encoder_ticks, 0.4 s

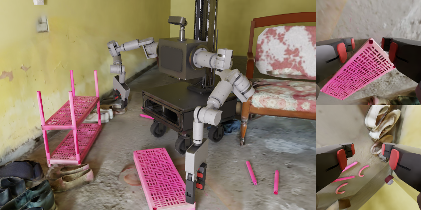R joints -21 50 -2 -104 66 115 57, 214 -603 208, -17 -57 -80, 18 -82 55, 106. L joints -7 31 49 -54 59 -60 80, 419 669 124, -1 0 -100, 92 38 -1, 106. Camera 1239 1547 1042, -52 -78 -34, -83 56 0
1808,2612,2023,867,2793,3356,2699,106,1973,2400,2600,1429,2719,1371,2956,106

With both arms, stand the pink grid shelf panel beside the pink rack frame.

1750,2816,2153,1054,2668,3250,2901,106,1973,2400,2600,1429,2719,1371,2956,106
